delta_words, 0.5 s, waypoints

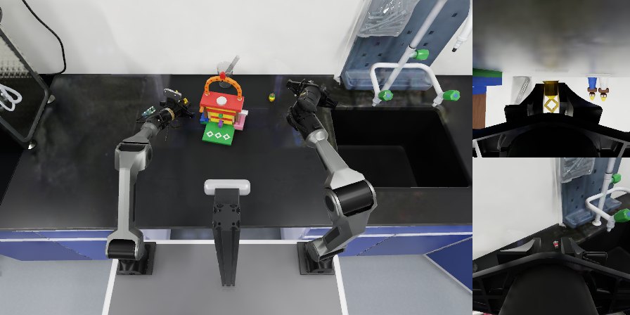R 269 697 666, 39 41 83, 88 10 -47, 30. L -209 1008 857, 39 43 81, -90 2 43, 17. Camera 1038, 2 87 50, 100 -2 0

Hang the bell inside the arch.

R right 0 open 1 L left 1 up 10 away 2 tipaway 1 close 17
